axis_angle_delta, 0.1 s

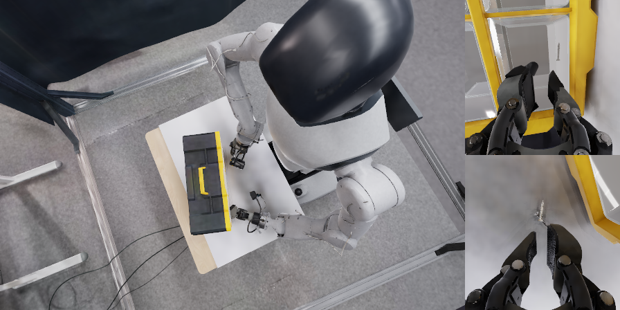R 199 -112 40, 32 10 -94, 69 -70 16, 11. L 349 140 60, 75 -65 -15, -11 10 -99, 10. Camera 323 128 1244, -8 -19 -98, -90 43 -1

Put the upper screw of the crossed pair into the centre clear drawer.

right position: -0.1 -0.1 -0.1; rotation: 0.21 0.95 -0.23 0.2; gripper: 1.1
left position: -0.1 0.1 0.0; rotation: 0.10 0.99 0.08 0.1; gripper: 1.0
